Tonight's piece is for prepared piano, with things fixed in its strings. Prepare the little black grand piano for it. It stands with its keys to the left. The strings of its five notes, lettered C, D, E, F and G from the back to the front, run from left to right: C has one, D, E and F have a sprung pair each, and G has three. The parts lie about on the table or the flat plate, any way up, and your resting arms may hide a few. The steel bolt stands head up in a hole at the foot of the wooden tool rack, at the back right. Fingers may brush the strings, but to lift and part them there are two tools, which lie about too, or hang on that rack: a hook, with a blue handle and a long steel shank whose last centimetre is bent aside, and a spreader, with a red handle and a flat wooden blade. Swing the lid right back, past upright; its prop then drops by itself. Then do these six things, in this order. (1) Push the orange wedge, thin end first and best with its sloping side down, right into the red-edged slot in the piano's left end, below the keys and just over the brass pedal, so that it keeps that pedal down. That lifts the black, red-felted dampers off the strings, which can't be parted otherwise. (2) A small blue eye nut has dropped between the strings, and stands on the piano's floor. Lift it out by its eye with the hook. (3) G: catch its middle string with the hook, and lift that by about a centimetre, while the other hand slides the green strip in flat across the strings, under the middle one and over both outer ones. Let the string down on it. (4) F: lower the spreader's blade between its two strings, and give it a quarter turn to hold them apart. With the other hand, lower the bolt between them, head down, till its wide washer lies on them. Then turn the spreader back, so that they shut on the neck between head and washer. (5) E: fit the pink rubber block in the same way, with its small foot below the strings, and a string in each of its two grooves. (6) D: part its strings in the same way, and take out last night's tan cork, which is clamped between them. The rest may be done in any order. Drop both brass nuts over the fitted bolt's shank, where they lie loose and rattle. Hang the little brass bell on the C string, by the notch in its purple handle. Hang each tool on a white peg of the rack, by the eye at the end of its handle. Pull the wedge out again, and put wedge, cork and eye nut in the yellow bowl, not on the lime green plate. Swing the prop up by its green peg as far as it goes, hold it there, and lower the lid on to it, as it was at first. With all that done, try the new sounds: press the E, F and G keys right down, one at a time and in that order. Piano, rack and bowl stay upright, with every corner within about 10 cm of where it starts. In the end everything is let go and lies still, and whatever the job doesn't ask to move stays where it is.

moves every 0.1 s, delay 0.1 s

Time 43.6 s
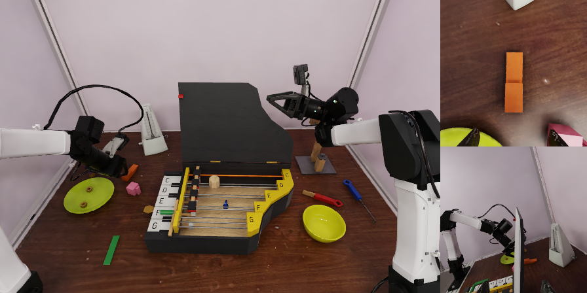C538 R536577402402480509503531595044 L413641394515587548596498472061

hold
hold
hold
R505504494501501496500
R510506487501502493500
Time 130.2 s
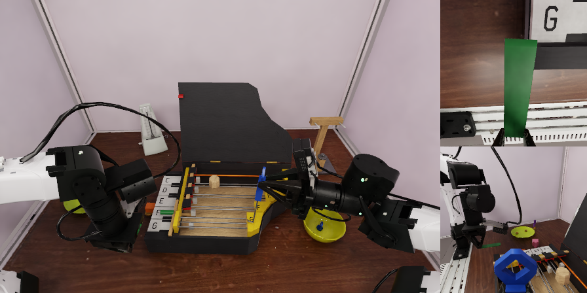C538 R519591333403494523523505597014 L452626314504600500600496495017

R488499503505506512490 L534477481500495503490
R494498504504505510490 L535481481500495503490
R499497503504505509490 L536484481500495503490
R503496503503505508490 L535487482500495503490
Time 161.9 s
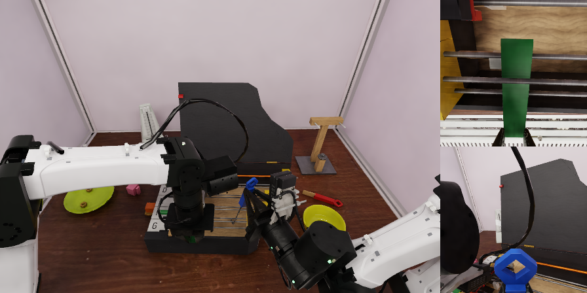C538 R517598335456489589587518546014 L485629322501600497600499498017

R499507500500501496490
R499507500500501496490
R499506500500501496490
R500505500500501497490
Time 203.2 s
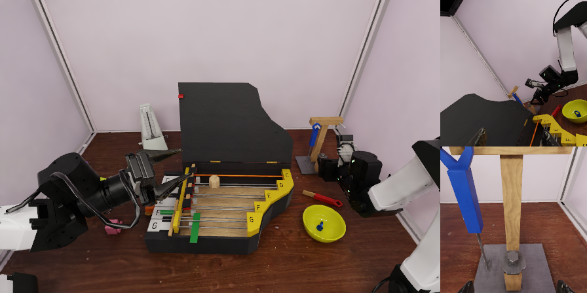C538 R594631400499525597600499502070 L485575334592479533539556427049

L492477494506499491500
L493478494506499491500
L493480494506499492500
L493480494506499492500
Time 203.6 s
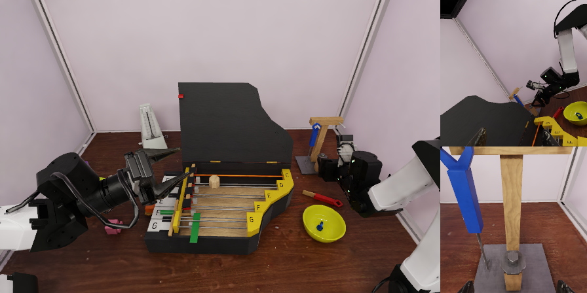C538 R594631400499525597600499502070 L485574334592477533540557428049

L493480494506499492500
L493480494506500492500
L493480494506500492500
L494481495505500493500
L494483495505500493500
L494484495504500494500
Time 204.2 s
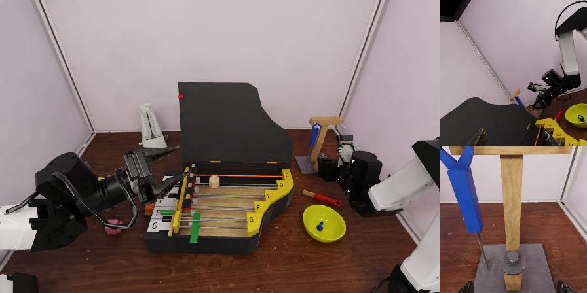C538 R594631400499525597600499502070 L485574334591476533541557429049

L494484495504499494500
L494485495504499494500
L495485495504500494500
L495487496504500494500
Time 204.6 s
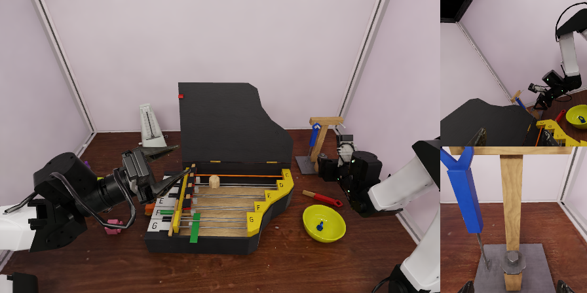C538 R594631400499525597600499502070 L484573334591475533541557429049

L495487496504499494500
L495487496504499495500
L496488496504499495500
L496488496504500495500
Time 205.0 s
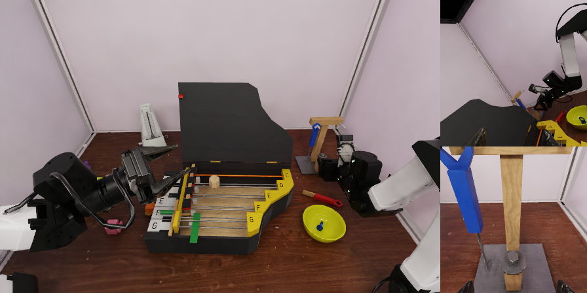C538 R594631400499525597600499502070 L484572334591474533541557429049

L496488496504500495500
L496488496504499495500
L496488496504500495500
L496488496504500495500
L496488496503500495500
L496488496503500495500
L496488496504500495500
L496488496504499495500
L496488496504499495500
L496488496503500495500
L496488496504500495500
L496488496503500495500
L496488496504500495500
L496488496504500495500
L496488496504500495500
L496488496503500495500
L496488496504500495500
L496488496504500495500
L496488496504500495500
L496488496503499495500
L496488496503500495500
L496489496503500495500
L496489497503499495500
L496490497503499496500
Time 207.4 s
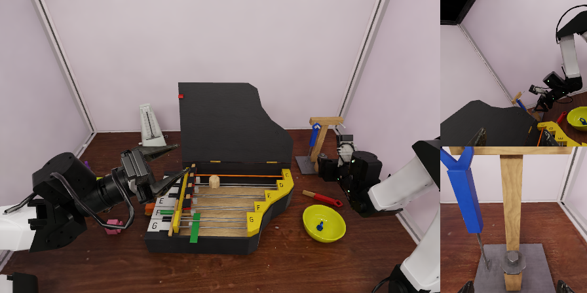C538 R594631400499525597600499502070 L484572334591473532542557429049

L496491497503499496500
L496492497503499496500
L496492497503499496500
L496492497502499496500
L497493497502499497500
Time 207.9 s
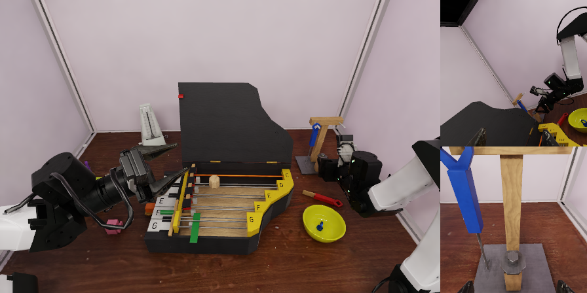C538 R594631400499525597600499502070 L484571333591472532542557430049

L497493498502499497500
L497493498502499497500
L496493498502499497500
L496493498502499497500
L497493498502499497500
L497493498502499497500
L497493498502499497500
L497493498502499497500
L496493498502499497500
R500502504 L496493498502499497500
R500505509 L497494499502499497500
R499509516 L498496499
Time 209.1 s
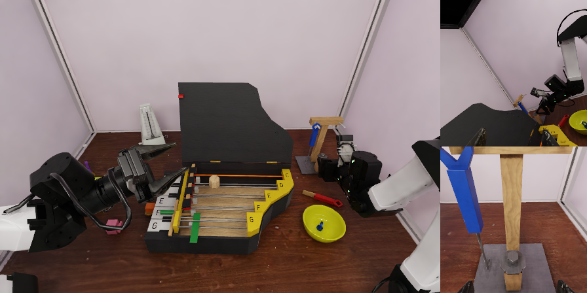C538 R594632400499525597600499502070 L484570333590471532543557430049

R498508520 L498498500
R498505519
R499500515503499500500
R500497512504499500500
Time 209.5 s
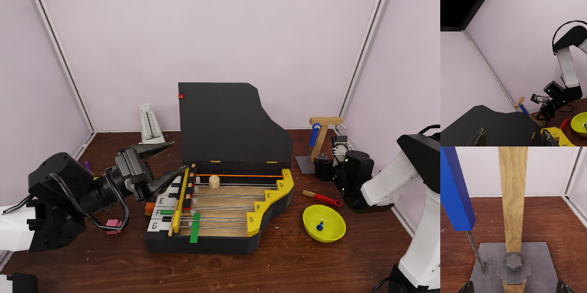C538 R593637405499528596600499502070 L484569333590470532544557431049

R499497511504499500500
R499498511504499500500
R499498511503500500500 L499502500
R499497509 L500503500
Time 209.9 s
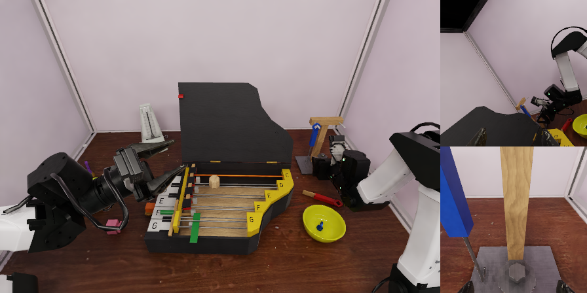C538 R592638408498527596600499502070 L483569333589468532545557431049

R500496509 L500503500
R500497509 L500502500
R500498507 L501502500
R500498505 L501502499
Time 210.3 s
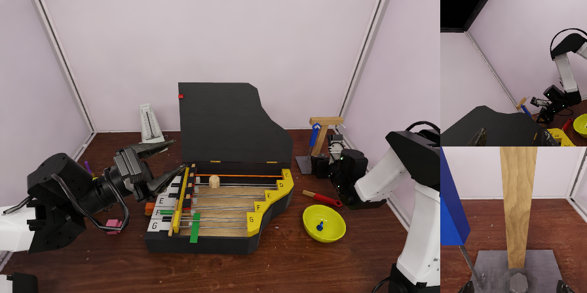C538 R592639410498526596600499502070 L483569333589469532545557432049

R500496503 L501502500
R500495502 L501503500
R500494502 L501503500
R500495502 L501503500
R500495502 L501503500
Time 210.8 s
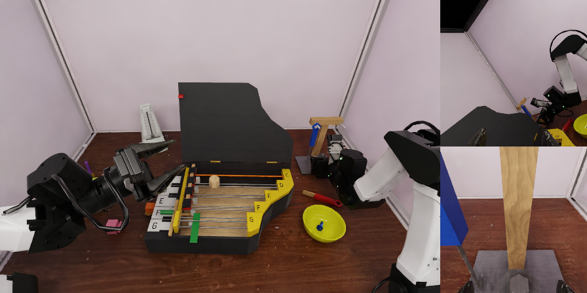C538 R592639410498526596600499502070 L483569333589468532545557432049

R500495502 L501503500
R500495502 L501504500
R500495502 L501503500
R500495502 L501503500
R500496502 L501503500
R500497502 L501503500
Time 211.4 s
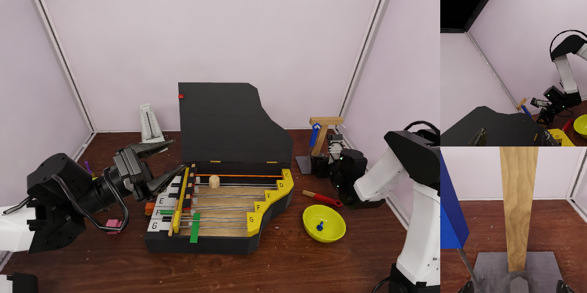C538 R592638410498525597600499502070 L483569333589468532545557432049

R500498501 L501503500
R500498501 L501503500
L501503500
L501503500
L501502500
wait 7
R500501500500500500460
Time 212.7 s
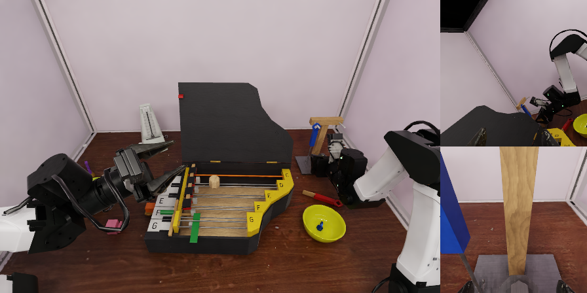C538 R592638411498524597600499502070 L483569333589468532545557432049

R500500500500500500460
R500500500500500500460
R500500500500499500469
R500500500500499500470
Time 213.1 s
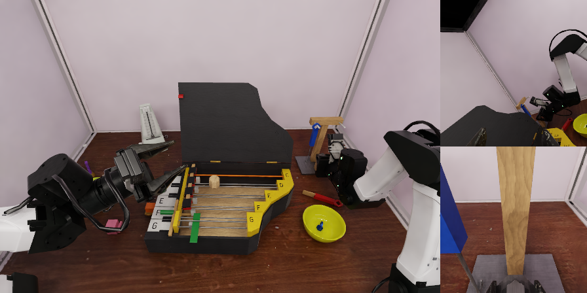C538 R593638411498524597600499502031 L483569333589469532545557431049

R499500500500499500470
R499500500500499500470
R499497500
R499494500
R499487500
R499480500
R499470499
R499459499
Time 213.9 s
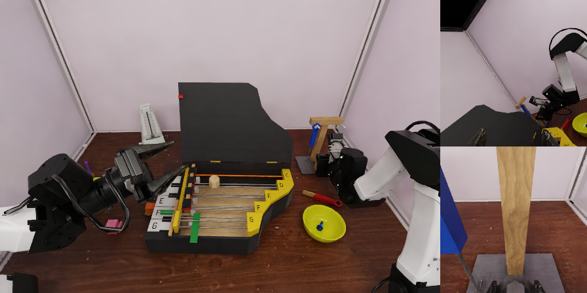C538 R593637411498526597600499502031 L483569333589469532545557431049

R497450498
R494447498501498501490
R486455487498497505490
R480464477496495509490
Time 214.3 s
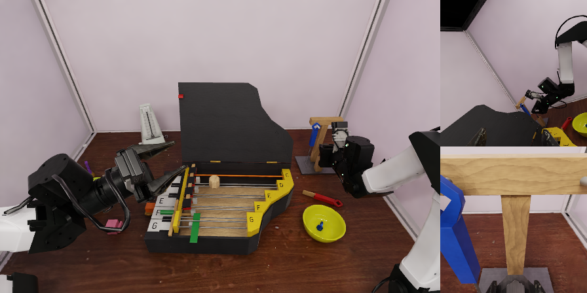C538 R592620410498523597600500502031 L483569333589469532545557431049

R476475469494495512490
R470484463492493515490
R468494459490493517490
R468500456488493518490
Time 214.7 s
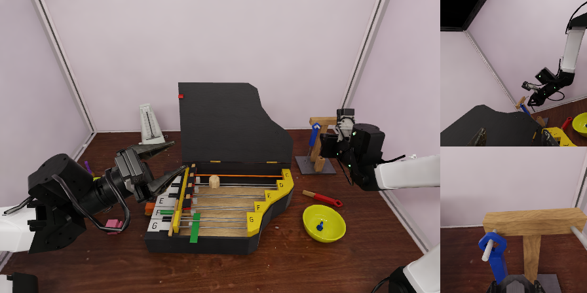C538 R585610402489523597599513508031 L483569333589469532545557431049

R468499456489493518490
R468497456489493519490
R469498457489494518490
R469498458488494518490
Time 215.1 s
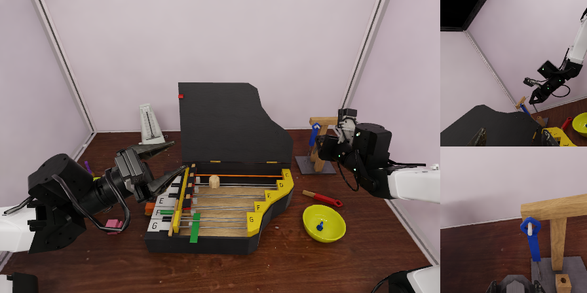C538 R577605392480525595595527513031 L483569333589469532545557431049

R469499458488494518490
R473501461488495517490
R473500461488495518490
R472499462488495518490
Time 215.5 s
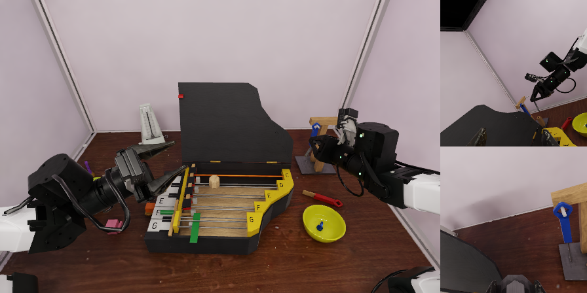C538 R566599381468526591587545518031 L483569333589469532545557431049

R474499464488495517490
R473496465489495517490
R473492467489496518490
R475490471491497516490
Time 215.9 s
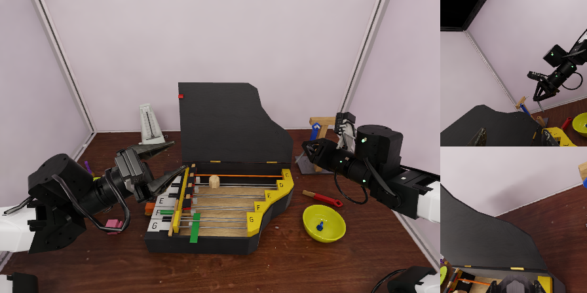C538 R558597372457528586579558520031 L483569333589469532545557431049

R475484473491497518490
R475480474492498519490
R479481478493498517490
R476479477493498518490
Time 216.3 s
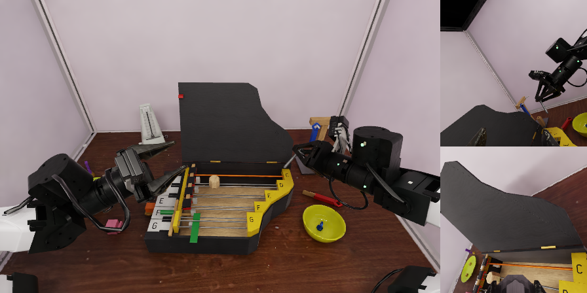C538 R548593364447527580567571520031 L483569333589469532545557431049

R476477478493498519490
R479479481494499517490
R477476482494498519490
R476475483493498520490
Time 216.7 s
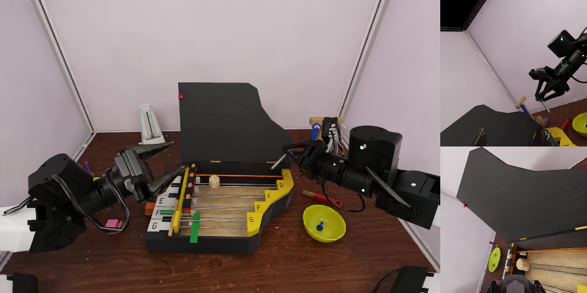C538 R539588357438523575553583518031 L483569333589469532545557431049

R479477487494499518490
R474473487495498520490
R472472489494498521490
R477475491495498518490
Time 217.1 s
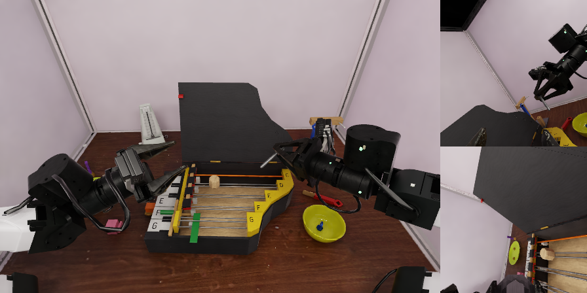C538 R532584353433519571541590514031 L483569333589469532545557431049

R474471490495497521490
R473468491495497523490
R476472491496498520490
R472469491495497521490
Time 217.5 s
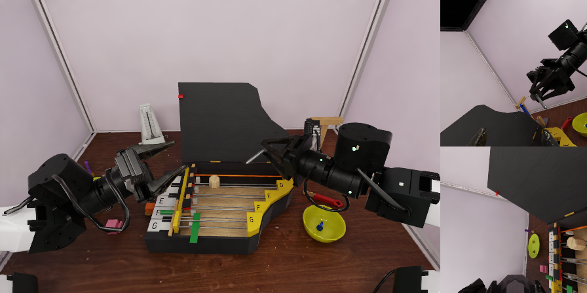C538 R523578350426512567525596510031 L483569333589469532545557431049

R472466492495497523490
R478469494496498520490
R480470494497498519490
R484471495497498518490
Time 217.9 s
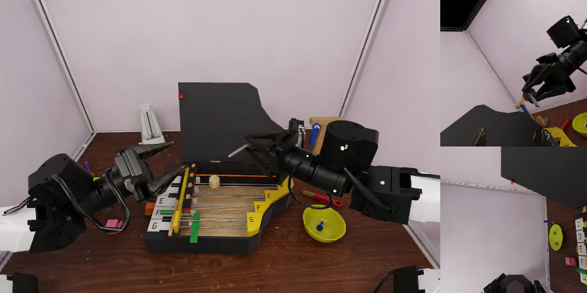C538 R514573348423503563509599505031 L483569333589469532545557431049

R482468494497498519490 L507497503
R481468493497497519490 L513495506
R487474494498498515490 L513494506
R490476495498498513490 L513491506
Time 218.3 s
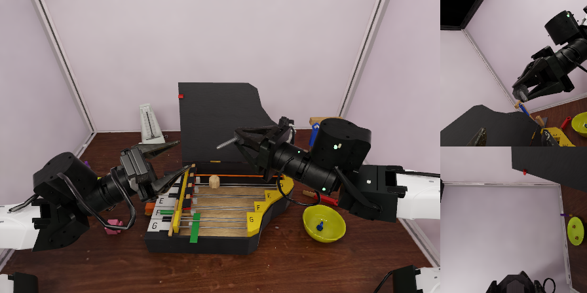C538 R508568347421495561496600502031 L487570334590471532543557430049

R493476496499499512490 L511489505
R492477495499499512490 L512488505
R492479495499499511490 L511490506
R494483495499499509490 L508493506500497499500
